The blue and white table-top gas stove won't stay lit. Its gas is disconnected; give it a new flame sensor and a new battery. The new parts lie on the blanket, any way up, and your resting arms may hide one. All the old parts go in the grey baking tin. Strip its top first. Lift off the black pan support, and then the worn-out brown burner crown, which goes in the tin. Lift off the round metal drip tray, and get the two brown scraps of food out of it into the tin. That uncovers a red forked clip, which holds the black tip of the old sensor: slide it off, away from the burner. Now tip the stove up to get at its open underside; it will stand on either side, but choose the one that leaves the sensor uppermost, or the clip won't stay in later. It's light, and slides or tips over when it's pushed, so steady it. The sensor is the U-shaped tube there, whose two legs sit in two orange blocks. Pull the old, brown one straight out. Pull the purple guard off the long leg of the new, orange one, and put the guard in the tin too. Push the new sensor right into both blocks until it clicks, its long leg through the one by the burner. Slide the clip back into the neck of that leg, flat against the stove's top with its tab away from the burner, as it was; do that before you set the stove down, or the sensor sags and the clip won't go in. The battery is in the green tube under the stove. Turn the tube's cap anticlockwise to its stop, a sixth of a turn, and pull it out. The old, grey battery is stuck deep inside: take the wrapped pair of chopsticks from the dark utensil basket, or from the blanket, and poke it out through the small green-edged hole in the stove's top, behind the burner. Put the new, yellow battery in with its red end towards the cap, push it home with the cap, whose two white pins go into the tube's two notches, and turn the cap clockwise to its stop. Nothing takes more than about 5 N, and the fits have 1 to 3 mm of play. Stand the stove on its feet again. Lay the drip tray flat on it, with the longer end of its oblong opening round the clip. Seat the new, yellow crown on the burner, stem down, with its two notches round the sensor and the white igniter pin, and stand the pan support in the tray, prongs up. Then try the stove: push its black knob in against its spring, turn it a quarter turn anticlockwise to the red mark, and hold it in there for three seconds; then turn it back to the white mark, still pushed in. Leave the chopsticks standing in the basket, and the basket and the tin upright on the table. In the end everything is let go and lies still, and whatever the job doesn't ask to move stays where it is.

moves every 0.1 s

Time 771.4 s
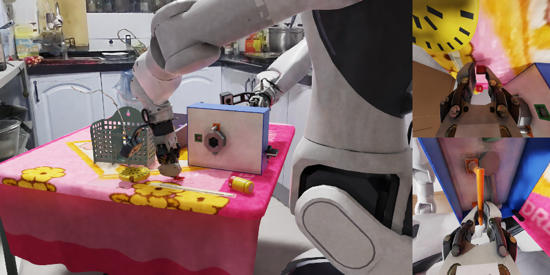C516 R532568515460529413510596528010e614497577 L481597488519598495529499596020e493504423

L499471500502501502490
L501467499504503503490
L504473499510507505490
L506481499514509507490
